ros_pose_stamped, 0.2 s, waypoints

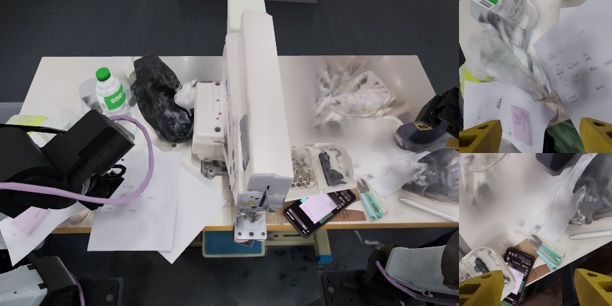R 238 -414 222, 30 1 -95, -57 -80 -19, 55. L 190 230 202, 57 18 -80, -44 -75 -48, 60. Camera -90 0 706, 52 -3 -85, -4 -100 2
right_pose: {position: {x: 0.2381, y: -0.4144, z: 0.2221}, orientation: {x: -0.938, y: 0.310, z: -0.144, w: 0.053}}
right_gripper: {position: 0.0552}
left_pose: {position: {x: 0.1902, y: 0.2301, z: 0.2018}, orientation: {x: -0.900, y: 0.299, z: -0.258, w: 0.183}}
left_gripper: {position: 0.0595}

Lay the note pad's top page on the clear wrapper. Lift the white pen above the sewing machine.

right_pose: {position: {x: 0.2290, y: -0.4229, z: 0.2074}, orientation: {x: -0.912, y: 0.384, z: -0.122, w: 0.072}}
right_gripper: {position: 0.0466}
left_pose: {position: {x: 0.1754, y: 0.2272, z: 0.1859}, orientation: {x: -0.873, y: 0.319, z: -0.277, w: 0.244}}
left_gripper: {position: 0.0533}
